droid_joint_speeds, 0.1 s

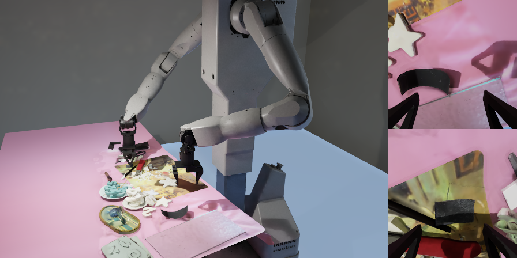R joints -36 -39 78 72 -119 -32 -47, 487 -222 46, 0 2 -100, -19 -98 -2, 75. L joints -6 46 -37 -105 -49 27 69, 325 252 122, 1 1 -100, -98 17 -1, 79. Torso joints -144. Base. Head 0 66. Camera 768 1590 878, -31 -89 -34, -94 33 0

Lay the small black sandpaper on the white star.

[0.00, 0.00, 0.00, 0.00, 0.00, 0.01, 0.00, 0.16, -0.09, 0.05, 0.09, -0.06, 0.10, -0.06, -0.10, 0.11, 0.000, 0.000, 0.000, 0.00, 0.00, 0.00]
